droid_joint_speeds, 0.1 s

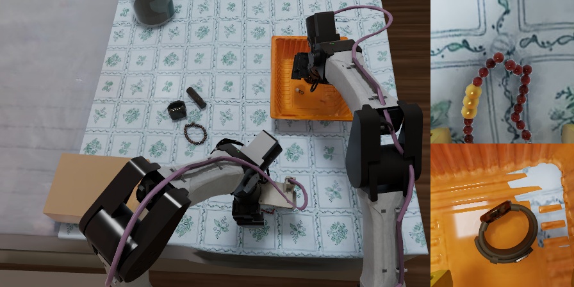R joints 9 139 118 -39 10 15, 585 -160 65, 52 -9 -85, -15 -99 1, 69. L joints -40 105 58 -35 12 51, 235 -10 13, -2 -25 -97, -100 4 2, 61. Camera -29 20 842, 46 8 -89, 6 -100 -6

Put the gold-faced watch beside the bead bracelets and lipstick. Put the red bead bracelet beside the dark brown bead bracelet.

[-0.01, 0.16, 0.10, 0.03, 0.01, 0.03, 0.27, -0.01, 0.00, 0.00, -0.01, 0.00, -0.01, 0.36]
